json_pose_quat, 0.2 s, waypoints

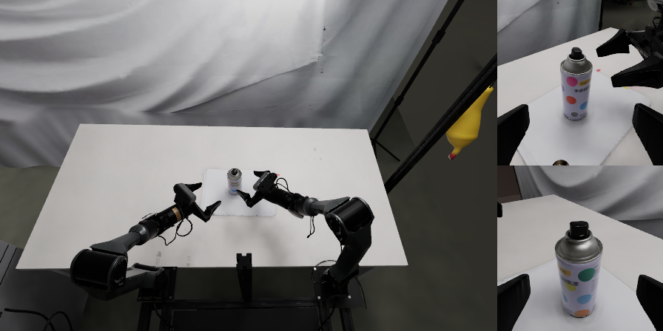R 333 -16 136, 59 74 -32, 77 -63 -2, 99. L 270 131 168, 66 -67 -34, -71 -71 0, 99. Camera -172 -18 1039, 54 0 -84, -1 -100 -1
{"right": {"position": [0.333, -0.016, 0.136], "rotation": [0.255, -0.737, -0.345, -0.522], "gripper": 0.099}, "left": {"position": [0.270, 0.131, 0.168], "rotation": [0.221, 0.755, -0.314, 0.532], "gripper": 0.099}}

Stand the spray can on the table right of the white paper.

{"right": {"position": [0.333, -0.014, 0.133], "rotation": [0.254, -0.736, -0.350, -0.520], "gripper": 0.100}, "left": {"position": [0.270, 0.132, 0.171], "rotation": [0.218, 0.757, -0.312, 0.532], "gripper": 0.100}}
